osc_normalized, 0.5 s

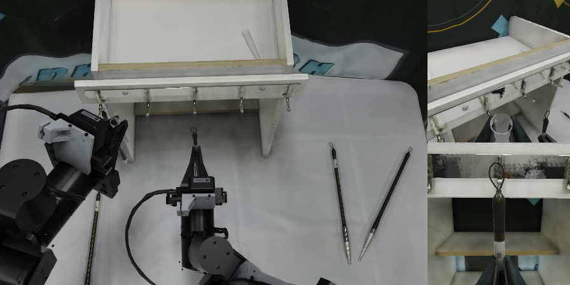R 396 31 265, 97 2 23, 2 -100 1, 6. L 377 140 423, 86 -48 -20, -48 -88 3, 12. Camera 79 3 1058, 39 0 -92, -1 -100 0

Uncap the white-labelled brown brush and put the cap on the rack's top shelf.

[-0.002, -0.004, 0.017, 0.014, -0.004, -0.010, 1.00, 0.215, 0.065, 0.265, 0.021, -0.047, 0.153, 1.00]
